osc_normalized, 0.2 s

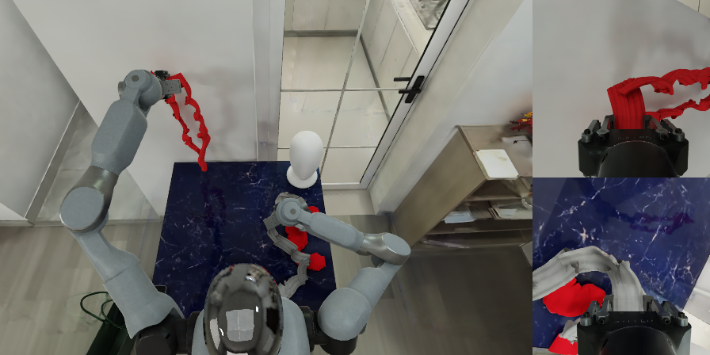R 476 -113 189, 43 8 -90, 81 41 42, 42. L 815 275 622, 82 0 -57, -57 -4 -82, 40. Camera -85 -33 1344, 55 -3 -84, -5 -100 0

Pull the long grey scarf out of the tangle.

[0.118, 0.047, 0.207, -0.144, -0.030, 0.178, 1.00, 0.000, 0.000, 0.000, 0.000, 0.000, 0.000, 1.00]
